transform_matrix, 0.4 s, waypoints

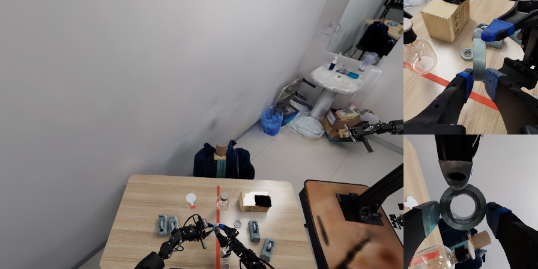R 276 8 199, 60 77 22, 17 -39 91, 47. L 274 34 205, 38 -84 -39, -91 -41 0, 12. Camera -69 66 1278, 68 4 -73, 6 -100 -1
right matrix: -0.780 0.170 0.602 0.276 0.508 -0.389 0.768 0.008 0.365 0.905 0.217 0.199; gripper: 0.047
left matrix: 0.162 -0.912 0.377 0.274 -0.360 -0.410 -0.838 0.034 0.919 0.000 -0.395 0.205; gripper: 0.012

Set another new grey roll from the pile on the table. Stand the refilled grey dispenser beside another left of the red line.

right matrix: -0.779 0.170 0.604 0.276 0.509 -0.390 0.767 0.008 0.366 0.905 0.217 0.199; gripper: 0.062
left matrix: 0.163 -0.911 0.379 0.274 -0.345 -0.412 -0.843 0.033 0.925 0.007 -0.381 0.208; gripper: 0.000
